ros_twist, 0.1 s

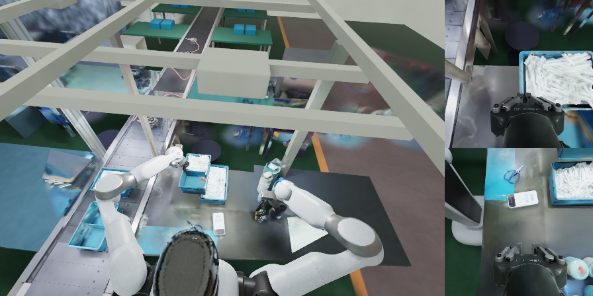R 400 -251 211, 0 31 -95, 100 2 1, 26. L 682 235 196, 40 -3 -91, 1 -100 4, 4. Camera -64 -66 1298, 65 5 -76, 10 -99 3

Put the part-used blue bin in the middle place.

right_twist: {linear: {x: 0.000, y: 0.000, z: 0.000}, angular: {x: 0.00, y: 0.00, z: 0.00}}
right_gripper: {position: 0.026}
left_twist: {linear: {x: 0.034, y: 0.164, z: -0.062}, angular: {x: 0.03, y: -0.01, z: 0.02}}
left_gripper: {position: 0.000}
